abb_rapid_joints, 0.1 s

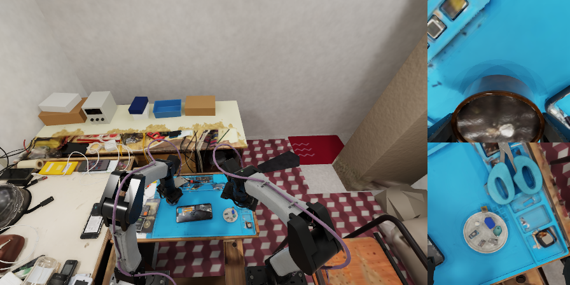R joints 27 84 61 -59 8 54, 256 -143 133, 19 -6 -98, -45 -89 -3, 90. L joints -15 113 72 -53 -2 26, 325 166 39, -4 4 -100, -66 -75 0, 56. Camera -123 -26 888, 69 -2 -72, -4 -100 -1
T_ROB_R: MoveAbsJ [27.5,84.3,61.2,-58.9,7.8,53.8], vmax, fine, tool0;
T_ROB_R: g_MoveTo 89.6;
T_ROB_L: MoveAbsJ [-15.3,112.9,72.5,-52.5,-1.6,26.0], vmax, fine, tool0;
T_ROB_L: g_MoveTo 56.2;

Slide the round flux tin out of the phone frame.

T_ROB_R: MoveAbsJ [29.4,89.3,60.5,-56.4,5.7,65.3], vmax, fine, tool0;
T_ROB_L: MoveAbsJ [-15.2,113.6,72.3,-50.2,-1.5,28.7], vmax, fine, tool0;
T_ROB_L: g_MoveTo 50.3;
